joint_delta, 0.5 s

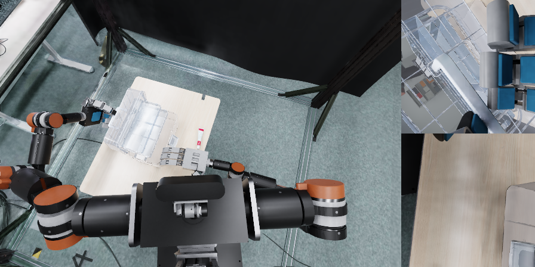R joints 110 -97 18 75 -38 7 -125, 209 58 84, -3 15 -99, -73 -68 -8, 142, tips -101 -34 149, -163 -200 127, -139 -225 120, -109 -242 119. L joints -128 -33 -66 82 -77 -71 114, 499 401 194, -43 -90 -5, 10 1 -100, 0, tips -101 73 131, -85 93 120, -47 85 85, -23 100 74. Camera -9 -26 1222, 35 -1 -94, -4 -100 -1

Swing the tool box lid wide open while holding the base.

R500500500500500500500499t500501500i501501501m501501501r500500500 L535484479408441519589500t500500500i500500500m500500500r500500500
